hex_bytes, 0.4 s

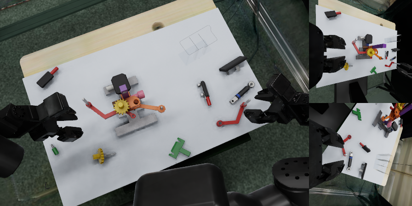R 336 974 279, -40 86 32, 62 -1 78, 52. L -231 901 195, 44 88 18, 39 -1 -92, 29. Camera 1046, 1 96 28, 100 -1 0

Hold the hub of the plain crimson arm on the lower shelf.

77C8118057FC7C38335D9800800800800800800A43
